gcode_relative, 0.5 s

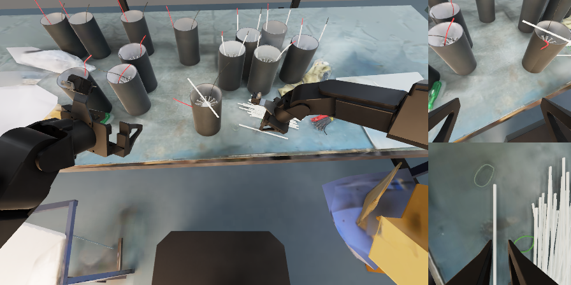R 580 -137 22, 15 38 -91, 94 -34 1, 19. L 471 242 196, 74 -29 -60, -35 -94 1, 99. Base. Camera 217 24 547, 50 1 -87, 0 -100 -1

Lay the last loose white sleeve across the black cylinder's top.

T1 G91 G1 X-3.2 Y-1.5 Z-5.3 A-0.3 B0.5 C-0.1 S20.0
T2 G91 G1 X-0.4 Y0.2 Z-0.6 A0.1 B0.2 C0.0 S99.7
